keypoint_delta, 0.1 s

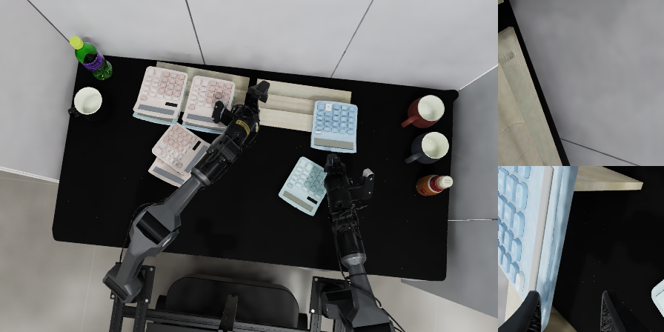R 227 1227 168, 1 66 75, 10 75 -66, 28. L 26 1222 348, 40 52 75, 25 -85 46, 99. Camera 1394, 0 99 13, 100 0 0

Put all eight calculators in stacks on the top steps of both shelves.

R492503485491503499516504495 L502511500499506502493509491
